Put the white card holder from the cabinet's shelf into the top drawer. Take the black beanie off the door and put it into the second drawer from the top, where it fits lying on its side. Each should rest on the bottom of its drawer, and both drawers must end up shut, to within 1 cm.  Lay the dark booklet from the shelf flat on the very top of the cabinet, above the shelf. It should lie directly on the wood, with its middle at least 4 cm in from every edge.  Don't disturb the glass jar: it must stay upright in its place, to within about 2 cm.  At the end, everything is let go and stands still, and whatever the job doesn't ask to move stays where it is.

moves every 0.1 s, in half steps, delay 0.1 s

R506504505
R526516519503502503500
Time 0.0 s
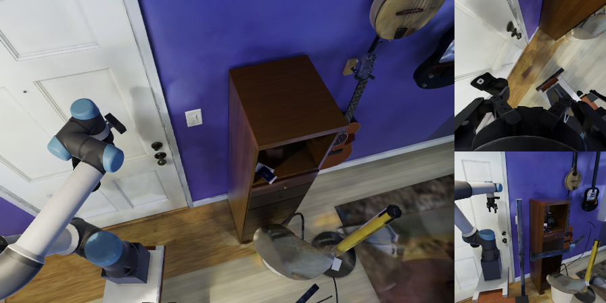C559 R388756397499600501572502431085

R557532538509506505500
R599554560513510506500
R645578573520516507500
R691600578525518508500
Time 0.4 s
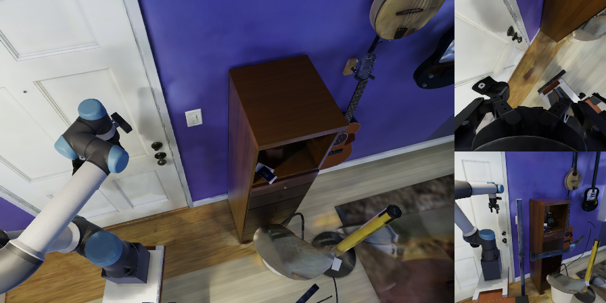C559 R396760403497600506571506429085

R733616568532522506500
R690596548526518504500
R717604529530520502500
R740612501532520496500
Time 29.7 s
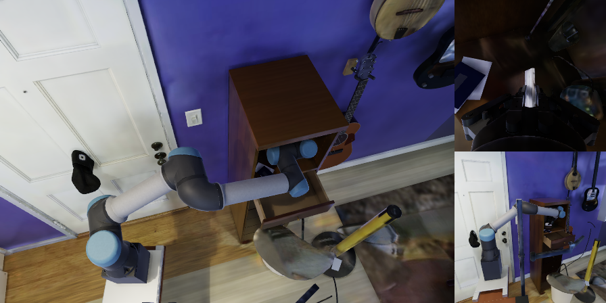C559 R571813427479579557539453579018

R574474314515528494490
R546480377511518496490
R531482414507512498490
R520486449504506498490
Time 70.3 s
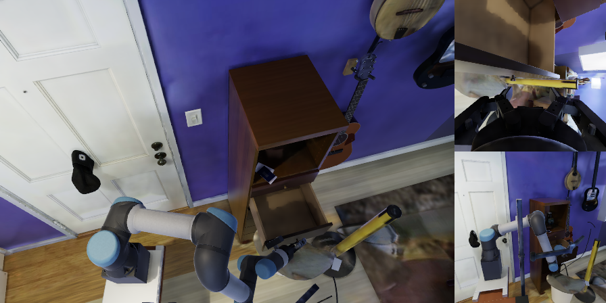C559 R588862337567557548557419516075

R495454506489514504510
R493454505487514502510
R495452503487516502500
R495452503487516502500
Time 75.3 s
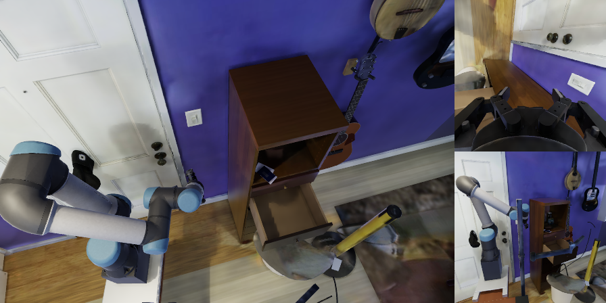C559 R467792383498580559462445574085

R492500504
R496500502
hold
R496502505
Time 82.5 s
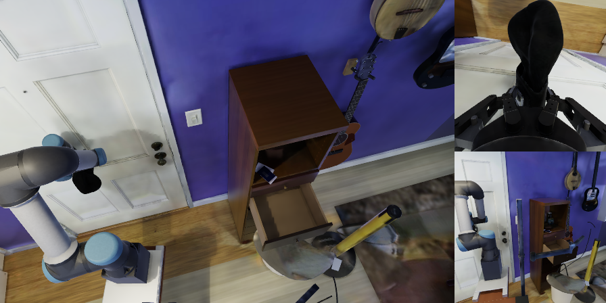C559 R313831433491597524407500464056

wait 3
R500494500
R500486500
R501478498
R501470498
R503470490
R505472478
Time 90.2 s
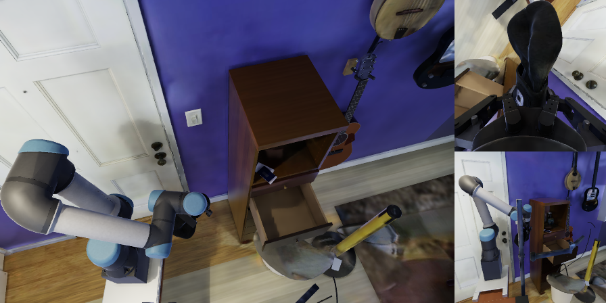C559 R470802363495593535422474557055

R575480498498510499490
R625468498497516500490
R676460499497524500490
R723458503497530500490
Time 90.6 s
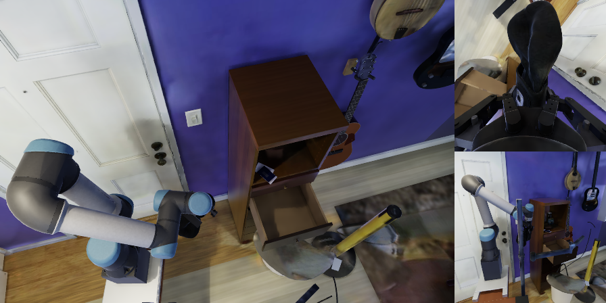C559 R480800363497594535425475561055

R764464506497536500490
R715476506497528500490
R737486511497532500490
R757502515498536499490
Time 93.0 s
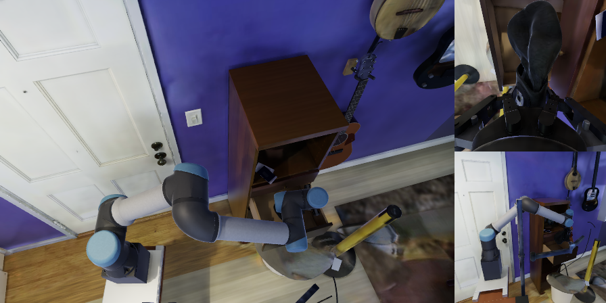C559 R596820374518593533475472593055

hold
hold
hold
hold
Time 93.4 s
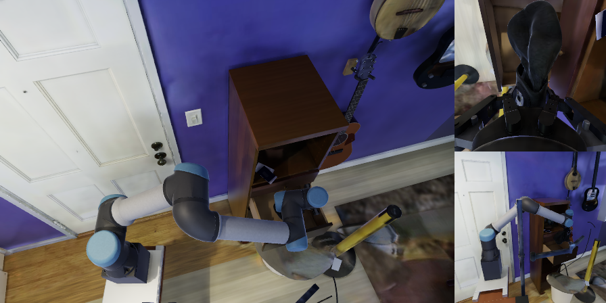C559 R596821374517593533475472593055

hold
R498510499
R499522502
R497534503
R497534503
R497540503503500500490
R496542505
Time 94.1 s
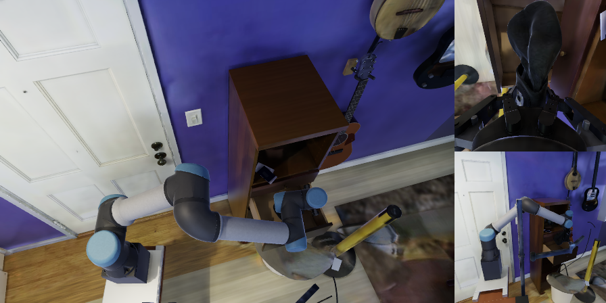C559 R596824375518593533475472593055

R498546506
R498548506
R498550506
R498552506502500501490
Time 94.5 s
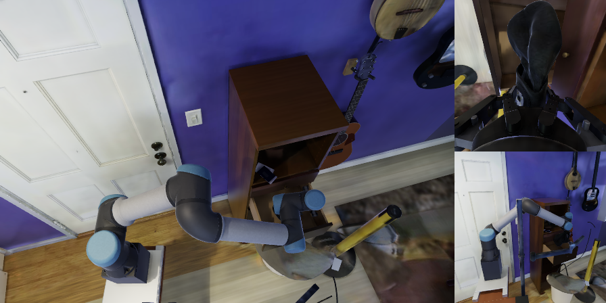C559 R596829375518593534475471592055

R496552507
R496542505
R496542505504500501490
R496542505
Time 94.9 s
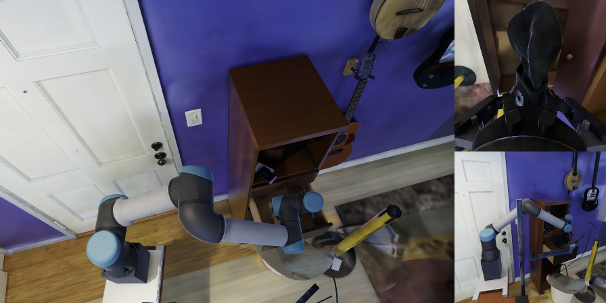C559 R596834376517592534475471592055

R496546505
R496550505
R496552505
R496552505
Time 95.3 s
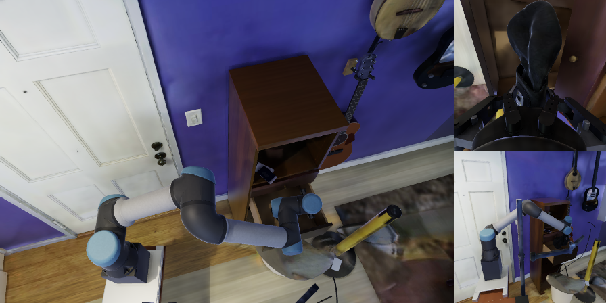C559 R595839377517592535475469592055

R496552505502500501490
R498550506
R496550507504500501490
R496548507
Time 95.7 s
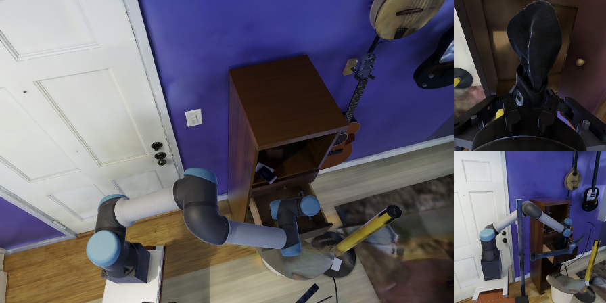C559 R595846377517592536475469592055

R498548509506500502490
R498548509
R498550509506500502490
R498550509
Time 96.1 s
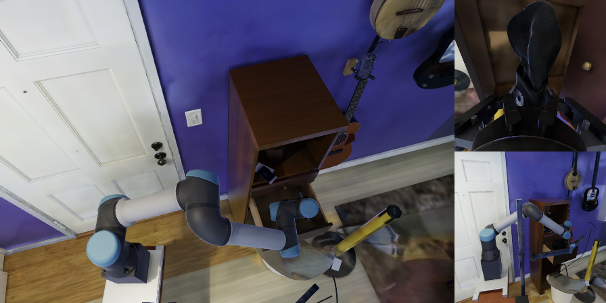C559 R594851378516591538475467591055

R498550509506500500490
R499546507
R498544512510500501490
R497542516515502504490
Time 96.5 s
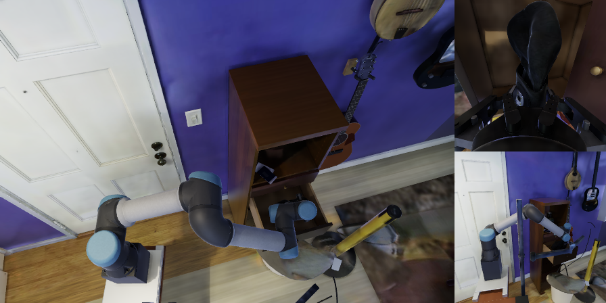C559 R594857380516590540475465590055

R496540520519502506490
R495540522522502505490
R495540522523500507490
R497532516519500506490
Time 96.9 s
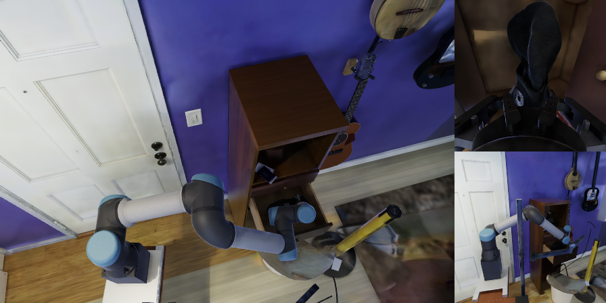C559 R593862383514587547476457587055

R496530517522500505490
R495528522526500506490
R494528526530502507490
R495524525529502506490
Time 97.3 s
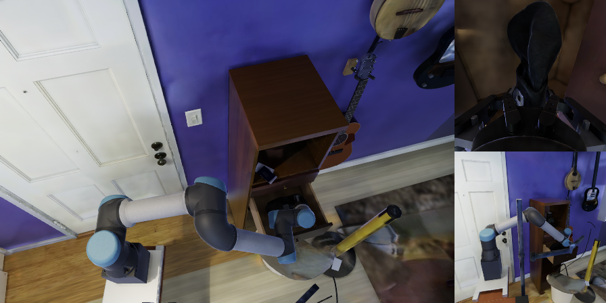C559 R592866387511582556478447582055

R495522525530502507490
R495520525529502509490
R496520523528500508490
R495518522528500508490
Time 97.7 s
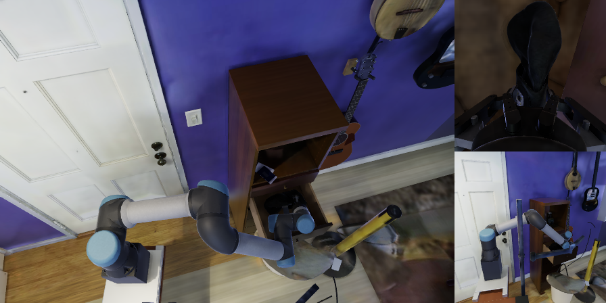C559 R591869390509576565480438575055

R496516517523500507490
R497516516522500505490
R496514515520502504490
R497514513519502506490
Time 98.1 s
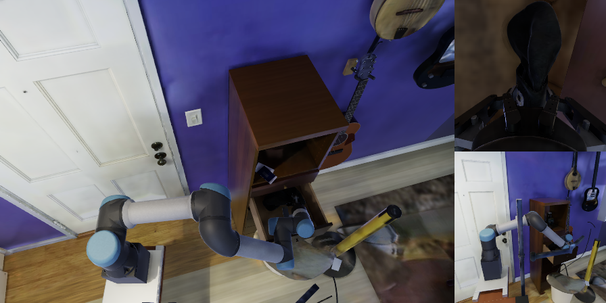C559 R590871393507568573481429568055

R498512512517502504490
R499510510517500504490
R499510507515500504490
R499508507513500503490
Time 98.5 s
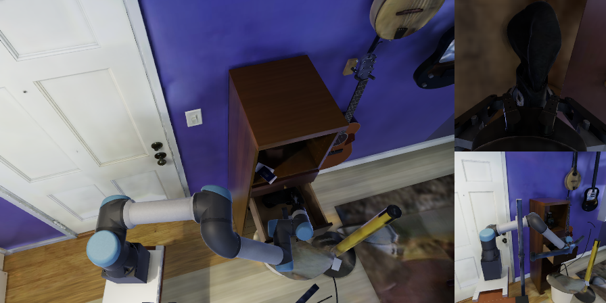C559 R590872395506564577483425563055

R499508504512500502490
R499508504510502503490
R500508503509502502490
R502506501507502501490
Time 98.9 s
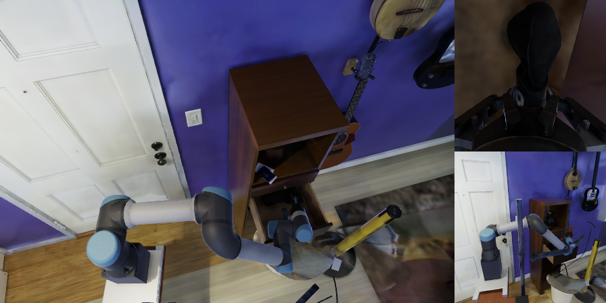C559 R589873397505560580484421560055

R503504500
R501504498504500501490
R501504498
R501506498504500501490
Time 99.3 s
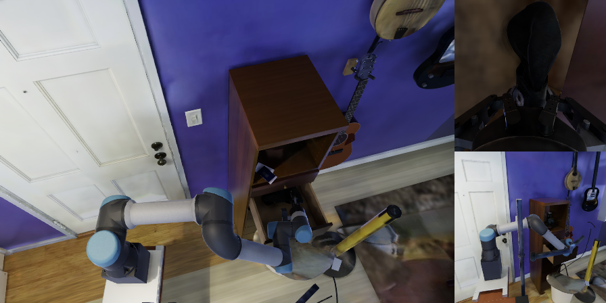C559 R589874397504558581484420558055

R501506498
R501506498
R501506498504502501490
R501506498
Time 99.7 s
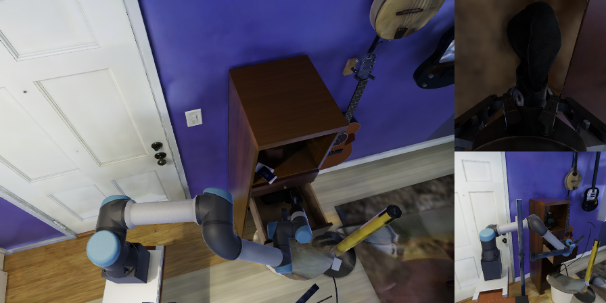C559 R589874398504557582484419557055

R501506498
R501506498504500501490
R501506498
R501504498
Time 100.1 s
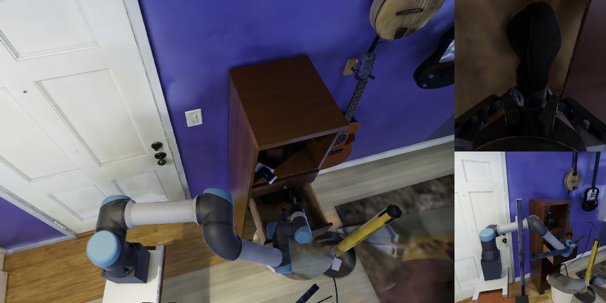C559 R589875398504556583485419556055

R503504497
R503502497
R502502494
R501500496
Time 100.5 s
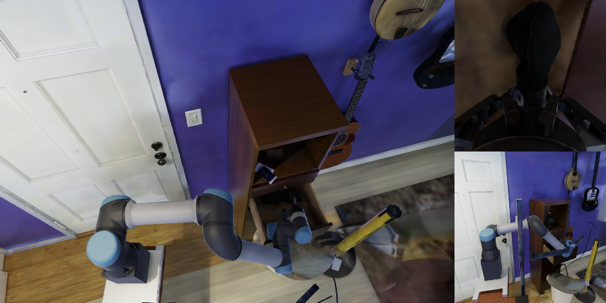C559 R589875399504555583485418555055

R501500496
hold
hold
hold
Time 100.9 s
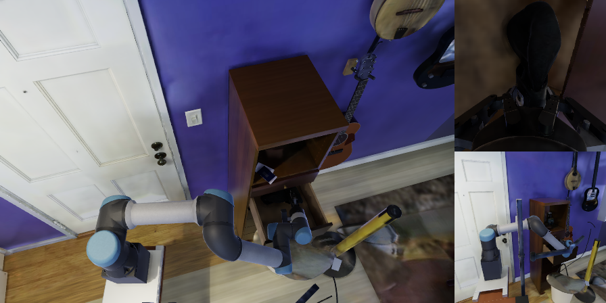C559 R589875398504555583485418555055

R500500500500500500525
R500500500500500500525
R500500500500500500525
R500500500500500500525
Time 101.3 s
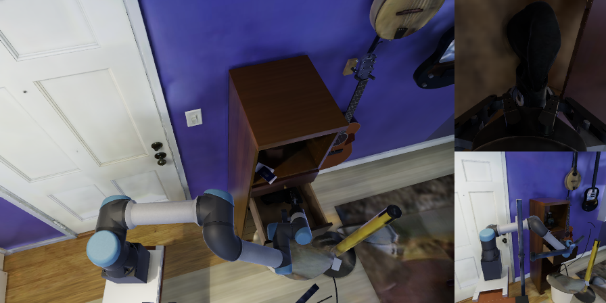C559 R589875398504555583485418555064

R500500500500500500523
R500500500500500500508
hold
hold
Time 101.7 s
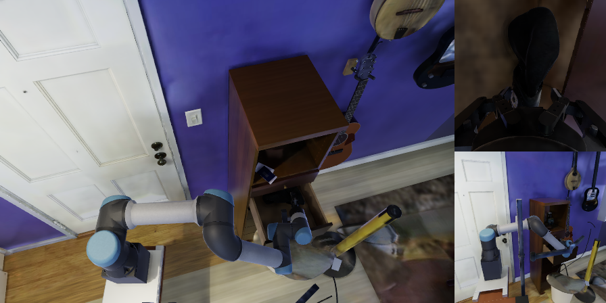C559 R589875398504555583485418555080

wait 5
R502508491490500497500
R506516481481500494500
R508524472471500491500
R510524467464500490500
R511524465462500489500
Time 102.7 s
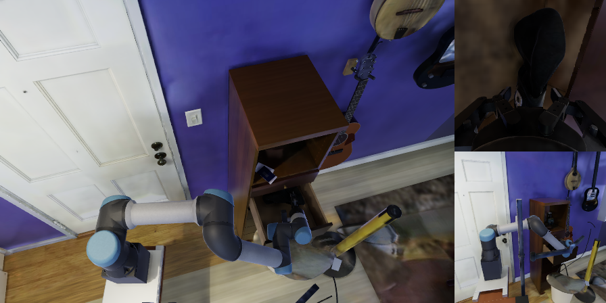C559 R590878395505562578484423562080

R511524465459500489500
R513522463458500488500
R514522465458500488500
R512502471465500489500
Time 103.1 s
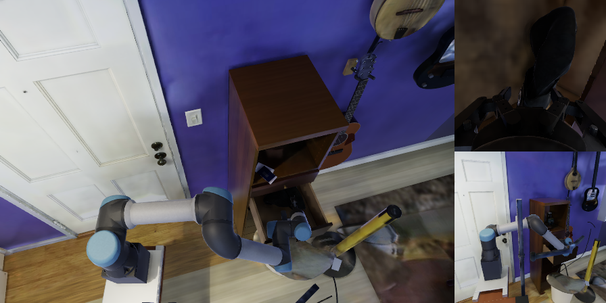C559 R591882390508574567481436574080

R510482479471498491500
R507464485477498491500
R506452490480498493500
R506446492482498493500
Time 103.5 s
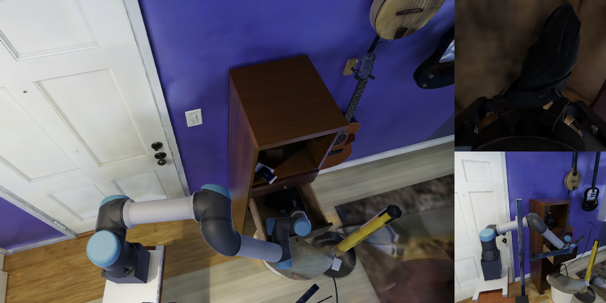C559 R592881386511582556479446582080

R504454495485500496500
R504454495488500495500
R503454497490500497500
R501450496491502498500
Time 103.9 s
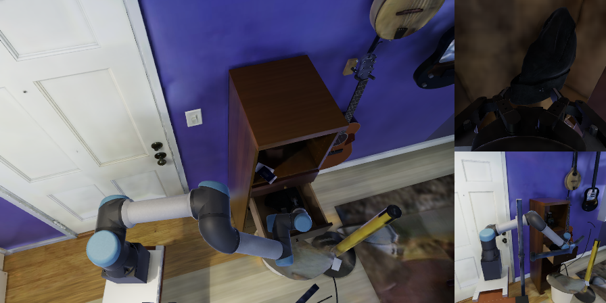C559 R592876385512585552478451584080

R501446496491502498500
R501444496491502498500
R502444494491502498500
R501444493491502498500
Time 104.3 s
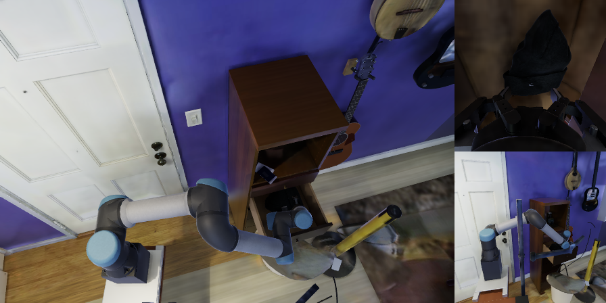C559 R592871384513586549478454586080

R501450496493502499500
R499452492496504499480
R496452489499506502480
R494452485502510501480
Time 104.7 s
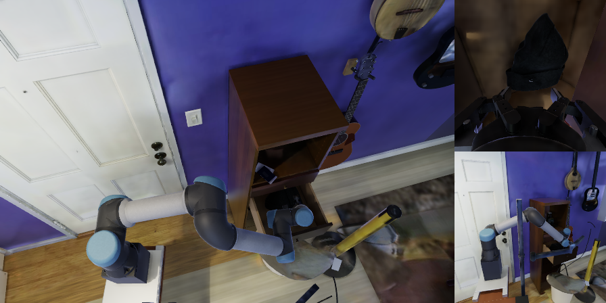C559 R592866383514587547479456588080

R494450479503512503490
R494450476505512504491
R495450475505512504500
R495450475505512504500
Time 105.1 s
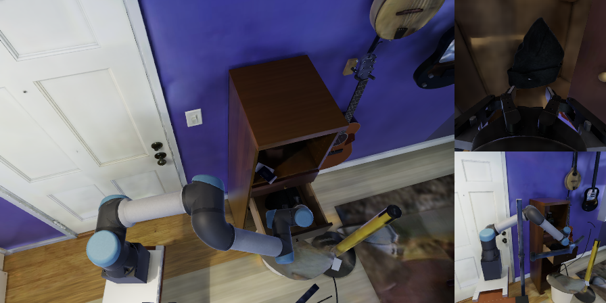C559 R591861380515587547484455588060

R497458479503510503500
R495458478505512504483
R495458475505512504483
R494456474506514505483
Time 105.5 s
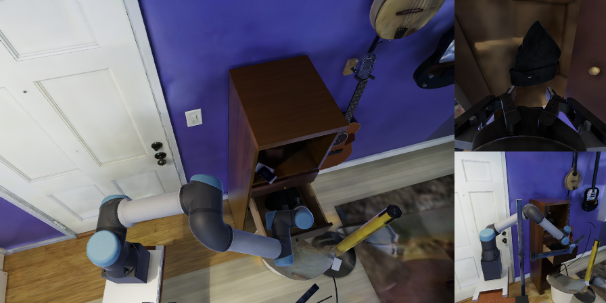C559 R590857377515586548489453588060

R495454472506514505490
R493452471506516505494
R493452471506516505500
R495456475506514505500
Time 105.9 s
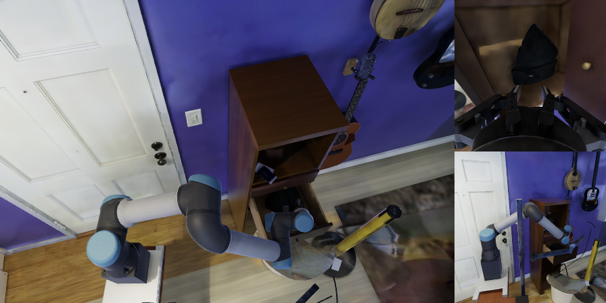C559 R589853374516586549496451587043

R496456473506514505492
R496456473506514505492
R495454472506514505492
R495462478505510504490
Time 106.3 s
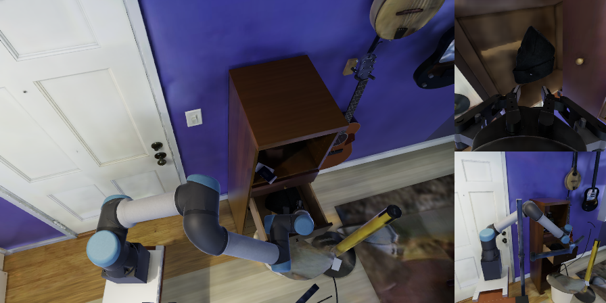C559 R589848370517585550503449586036

R497472485503508503500
R498480490
R501486496
R501488498
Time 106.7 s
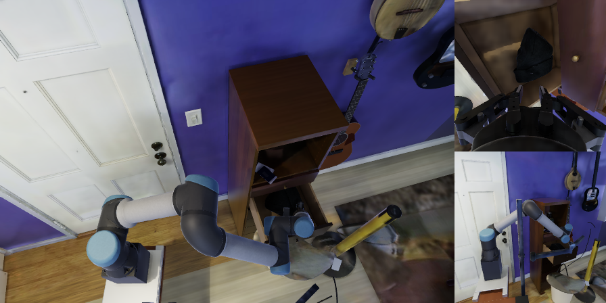C559 R588846369517584551505448585033

R501490498
R500490500
R500494500
hold
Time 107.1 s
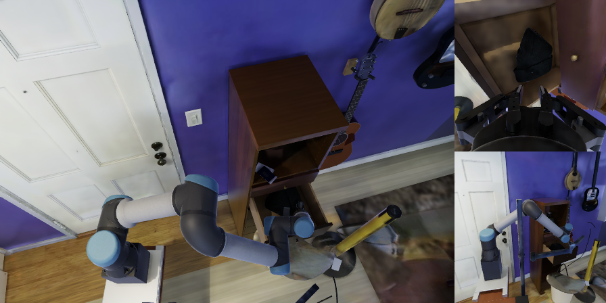C559 R588845369518584551505448585033

hold
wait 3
R500502497500502500500
R499504486502510504500
R498508472502524510500
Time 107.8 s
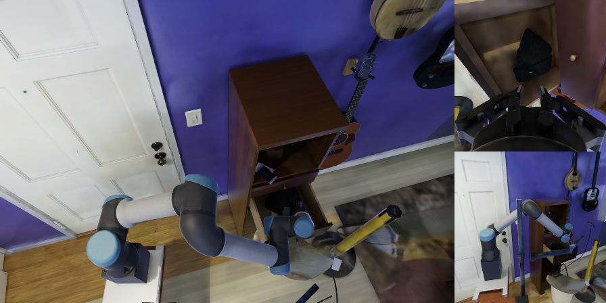C559 R588845368518584551507448585033

R496512452504540517500
R493516434505554522500
R490518416506568526500
R488520403508578531500
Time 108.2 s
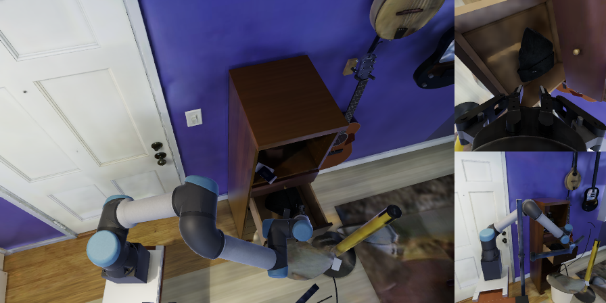C559 R587847361521585548528447580033

R484520395511588533500
R479520391513592534500
R478520390514594533500
R475518393514592530500
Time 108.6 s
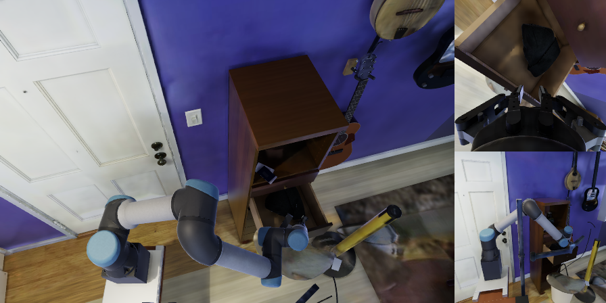C559 R585849350525586544559450564033

R476516401514586527500
R477514413513576524500
R480512428512564520500
R484508447508548515500
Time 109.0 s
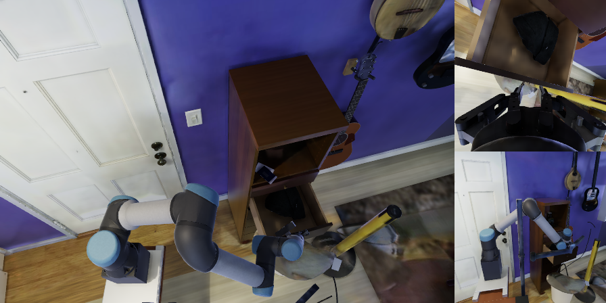C559 R582852338530587539583456533033

R490504465505530510500
R494502479502518504500
R496500489502508501500
R498500493
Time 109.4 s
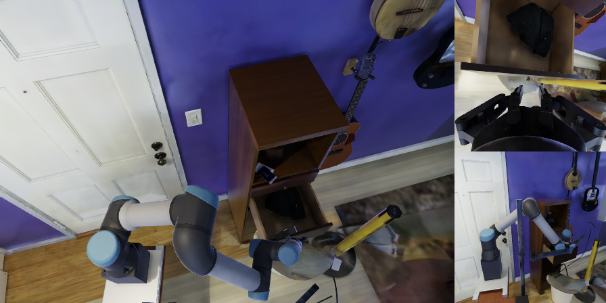C559 R581852335532587538587458524033

hold
hold
hold
R502510501
